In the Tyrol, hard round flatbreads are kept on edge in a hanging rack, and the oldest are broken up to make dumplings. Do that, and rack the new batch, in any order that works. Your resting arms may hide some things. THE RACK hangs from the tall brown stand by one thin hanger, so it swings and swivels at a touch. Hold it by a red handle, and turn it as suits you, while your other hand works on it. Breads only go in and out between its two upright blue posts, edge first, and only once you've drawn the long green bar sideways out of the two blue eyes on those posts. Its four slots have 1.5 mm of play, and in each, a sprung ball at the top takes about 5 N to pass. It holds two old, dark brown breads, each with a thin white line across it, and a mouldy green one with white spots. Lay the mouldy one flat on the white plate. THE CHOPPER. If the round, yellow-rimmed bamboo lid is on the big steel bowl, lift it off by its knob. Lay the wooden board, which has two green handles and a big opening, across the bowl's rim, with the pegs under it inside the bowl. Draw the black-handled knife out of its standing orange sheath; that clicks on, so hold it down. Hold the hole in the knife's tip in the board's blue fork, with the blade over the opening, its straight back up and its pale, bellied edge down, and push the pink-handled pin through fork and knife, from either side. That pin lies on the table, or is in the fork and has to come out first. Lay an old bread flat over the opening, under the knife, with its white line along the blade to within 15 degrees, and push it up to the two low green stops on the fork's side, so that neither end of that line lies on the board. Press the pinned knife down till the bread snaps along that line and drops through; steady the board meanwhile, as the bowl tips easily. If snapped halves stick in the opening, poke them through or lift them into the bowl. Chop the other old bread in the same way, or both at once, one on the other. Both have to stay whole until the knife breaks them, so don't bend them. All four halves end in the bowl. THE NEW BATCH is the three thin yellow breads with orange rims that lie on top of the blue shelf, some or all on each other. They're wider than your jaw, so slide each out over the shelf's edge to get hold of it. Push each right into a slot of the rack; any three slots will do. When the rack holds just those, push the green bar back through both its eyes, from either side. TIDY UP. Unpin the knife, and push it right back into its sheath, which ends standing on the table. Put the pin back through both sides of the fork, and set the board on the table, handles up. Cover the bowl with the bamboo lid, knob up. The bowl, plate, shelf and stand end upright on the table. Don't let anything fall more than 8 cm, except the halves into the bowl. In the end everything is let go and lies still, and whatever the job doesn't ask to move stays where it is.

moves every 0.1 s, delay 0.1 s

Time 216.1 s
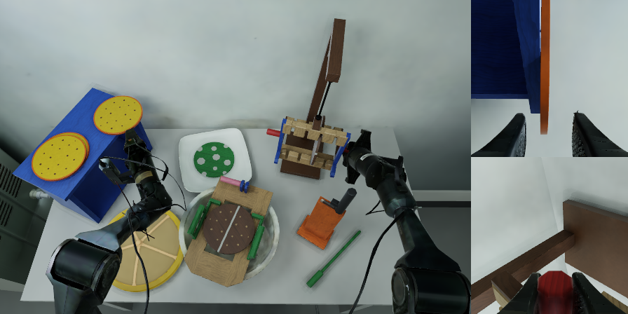C560 R577691365499568574477571434017 L426679375461500592500400500026

L495500507
L490500513499501501500
L489501514
L488503513
L490504511
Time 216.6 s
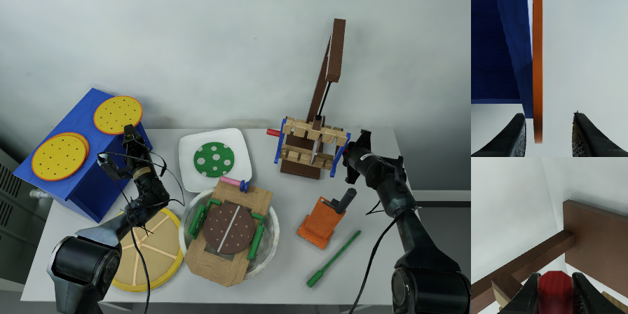C560 R577691365499568574477571434017 L424678379462499592501400499026

L491504510
L492504509
L494503506
L494503506
